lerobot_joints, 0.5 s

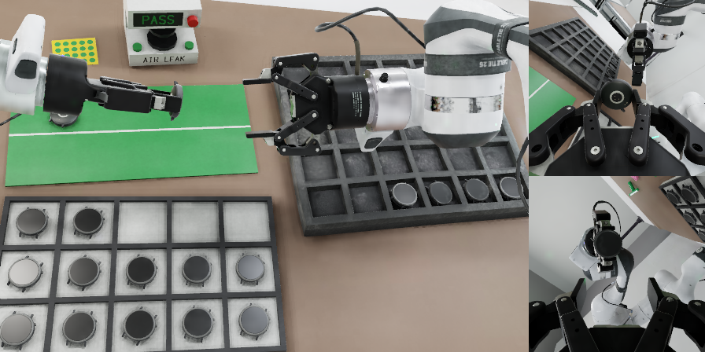R joints 4 6 1 -129 87 94 2, 481 -92 238, -9 99 -8, -72 -12 -69, 70. L joints -20 4 -3 -128 -95 116 85, 497 15 223, 5 -97 -23, -70 -20 68, 46. Camera 3 -1 858, 51 -15 -85, -4 -99 15
{"right_j1.pos": 4.2, "right_j2.pos": 6.1, "right_j3.pos": 0.8, "right_j4.pos": -128.9, "right_j5.pos": 87.2, "right_j6.pos": 94.3, "right_j7.pos": 1.9, "right_grip.pos": 80, "left_j1.pos": -20.4, "left_j2.pos": 3.8, "left_j3.pos": -3.3, "left_j4.pos": -128.4, "left_j5.pos": -95.0, "left_j6.pos": 115.9, "left_j7.pos": 85.3, "left_grip.pos": 52}

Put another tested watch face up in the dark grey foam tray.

{"right_j1.pos": 6.4, "right_j2.pos": 11.3, "right_j3.pos": 3.3, "right_j4.pos": -125.8, "right_j5.pos": 94.8, "right_j6.pos": 95.5, "right_j7.pos": -2.0, "right_grip.pos": 80, "left_j1.pos": -20.3, "left_j2.pos": 7.8, "left_j3.pos": -3.6, "left_j4.pos": -128.9, "left_j5.pos": -106.2, "left_j6.pos": 107.1, "left_j7.pos": 93.2, "left_grip.pos": 7}
